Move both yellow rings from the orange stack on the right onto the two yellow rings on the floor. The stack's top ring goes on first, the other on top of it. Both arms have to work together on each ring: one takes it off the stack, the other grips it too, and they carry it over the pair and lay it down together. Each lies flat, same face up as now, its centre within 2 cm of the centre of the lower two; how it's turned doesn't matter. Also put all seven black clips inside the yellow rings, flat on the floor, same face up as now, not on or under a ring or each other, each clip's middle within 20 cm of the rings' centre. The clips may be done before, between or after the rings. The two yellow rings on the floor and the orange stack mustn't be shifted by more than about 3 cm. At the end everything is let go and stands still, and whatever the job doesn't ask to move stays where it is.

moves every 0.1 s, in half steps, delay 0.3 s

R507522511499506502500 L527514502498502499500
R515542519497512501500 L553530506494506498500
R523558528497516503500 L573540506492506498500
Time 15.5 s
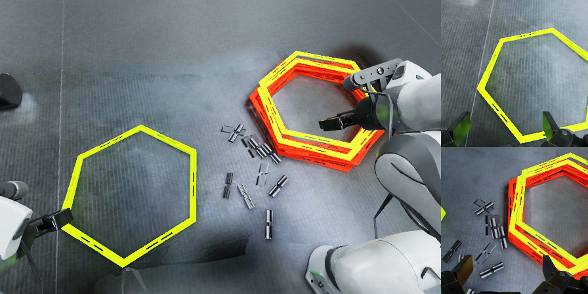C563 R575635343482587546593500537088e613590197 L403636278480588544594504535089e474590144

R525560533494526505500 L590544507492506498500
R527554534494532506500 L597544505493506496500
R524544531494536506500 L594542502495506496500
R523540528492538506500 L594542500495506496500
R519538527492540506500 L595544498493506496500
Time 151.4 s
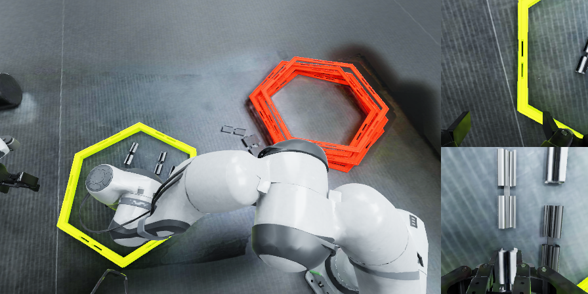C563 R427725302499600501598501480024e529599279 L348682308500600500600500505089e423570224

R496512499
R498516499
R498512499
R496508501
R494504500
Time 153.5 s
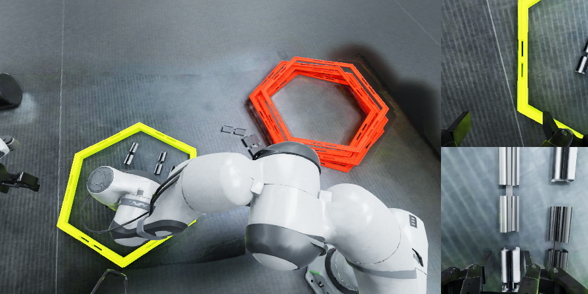C563 R425727303499600501598502480054e529600279 L348682308500600500600500505089e423570224

R592346514495500494516
R592392508493500496506
R606428508491498495500
R613456506491496495500
R621466509491496495500
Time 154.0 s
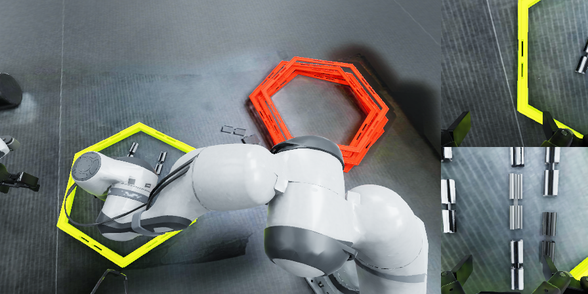C563 R428704307498600504598503478088e536591277 L348682308500600500600500505089e423570224

R602472503490496497500
R601468505492496500500
R603468507494494500500
R612466512493494502500
R594472507493496502500
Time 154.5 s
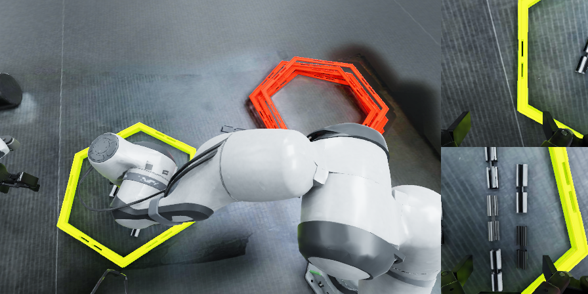C563 R442698312500600503597500477088e546581277 L348682308500600500600500505089e423570224

R598470508493496502500
R600470508495496503500
R608468511495496503500
R591472505495496503500
R594472507495496503500
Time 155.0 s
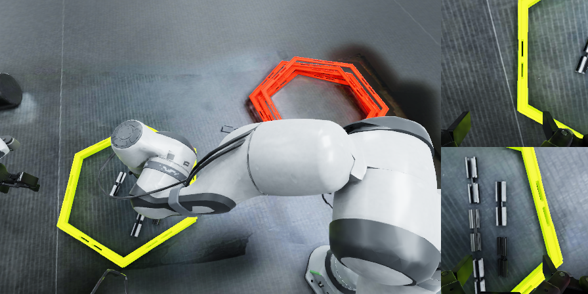C563 R455694318501600503597499478088e554575275 L348682308500600500600500505089e423570224

R598470508494494505500
R606470510494494505500
R591474505494496505500
R592474506494496505500
R594474507495496503500
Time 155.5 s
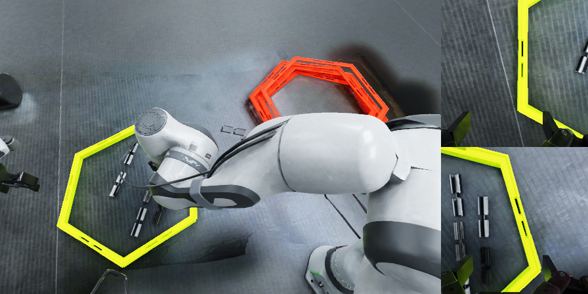C563 R469690323501600503598499478088e563570273 L348682308500600500600500505089e423570224

R600474508495496503500
R587476504495496503500
R582478499494496505500
R573480494494494505500
R566482491495494503500
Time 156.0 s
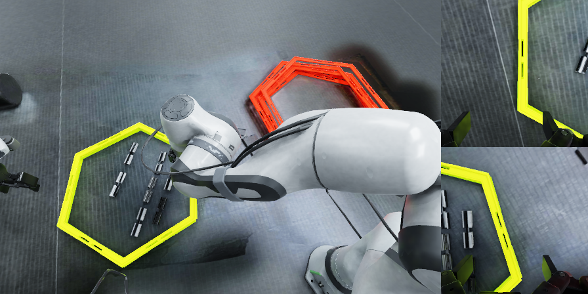C563 R482686329501600503597499477088e571566269 L348682308500600500600500505089e423570224

R559484491495496503500
R554486490493496502500
R548488488493496502500
R545490485493496502500
R543492484493496502500
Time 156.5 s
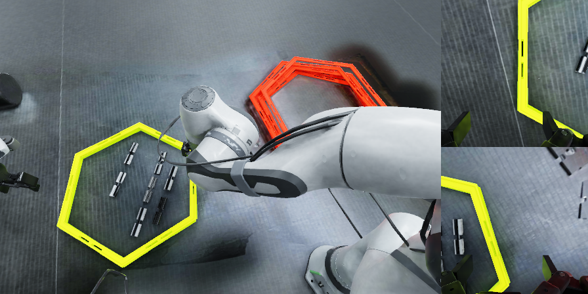C563 R490684332501600503597500478088e577564267 L348682308500600500600500505089e423570224

R541492483493496502500
R541490483493496502500
R537492482493496502500
R531492480493494502500
R528494477493494502500
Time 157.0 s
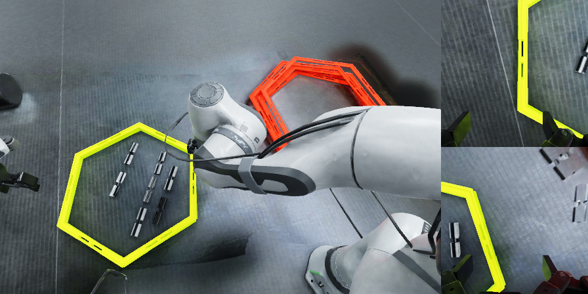C563 R494683334501600503597500477088e579564266 L348682308500600500600500505089e423570224

R524496476493496502500
R524496476493496502500
R524496478493496502500
R522496477493496502500
R521496479493496502500
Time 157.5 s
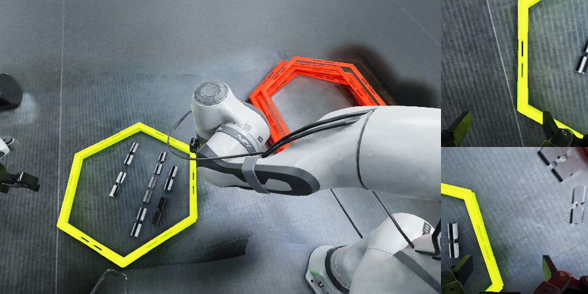C563 R495683334500600503598500478088e580564265 L348682308500600500600500505089e423570224

R521496479493496502500
R521496479493496502500
R521496479493496502500
R521496479493496502500
R521496481494496500500
R517494485
R509496490
R502498492
R500500494
R500502494
